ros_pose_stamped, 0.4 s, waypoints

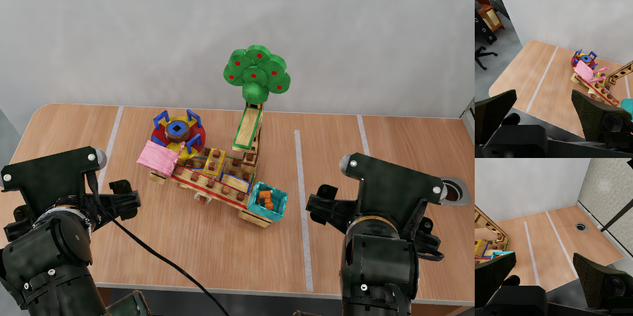R 165 -207 213, 68 -22 -70, -32 -95 -1, 99. L 151 214 214, 66 26 -71, 36 -93 0, 99. Camera -112 -31 712, 58 3 -81, 6 -100 0
right_pose: {position: {x: 0.1646, y: -0.2074, z: 0.2126}, orientation: {x: 0.910, y: -0.151, z: 0.381, w: 0.060}}
right_gripper: {position: 0.0989}
left_pose: {position: {x: 0.1511, y: 0.2136, z: 0.2138}, orientation: {x: -0.908, y: -0.170, z: -0.376, w: 0.072}}
left_gripper: {position: 0.0990}

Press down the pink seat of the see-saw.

finished: true
